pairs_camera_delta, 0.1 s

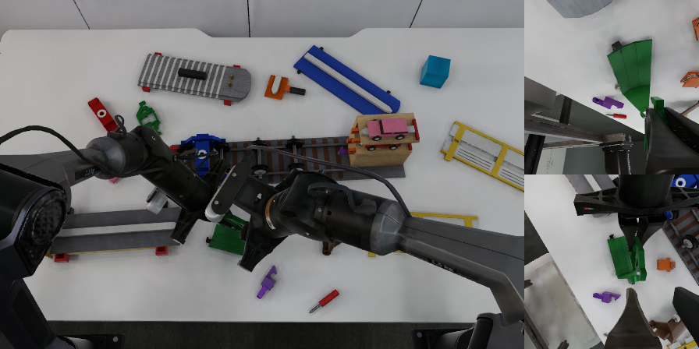R -5 78 685, -27 20 94, 48 -82 31, 41. L -68 83 789, 54 55 64, 47 -82 32, 8. Camera 845, -1 -38 -92

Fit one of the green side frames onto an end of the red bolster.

R: position x=-5 y=-2 z=+1 rotation rx=+0.5 ry=-0.9 rz=-0.1 grip=-1 | L: position x=+3 y=+3 z=-7 rotation rx=-1.0 ry=+1.3 rz=-0.1 grip=-8
